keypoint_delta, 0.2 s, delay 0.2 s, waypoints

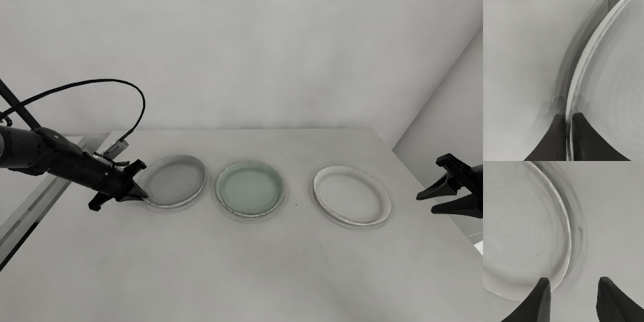R 374 322 213, -29 92 27, 64 40 -65, 27. L -261 410 293, 32 91 24, 71 -40 58, 3. Camera 430, 0 70 71, 100 0 0

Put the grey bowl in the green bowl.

R501500501501502496496499502 L524461501495501498502498503
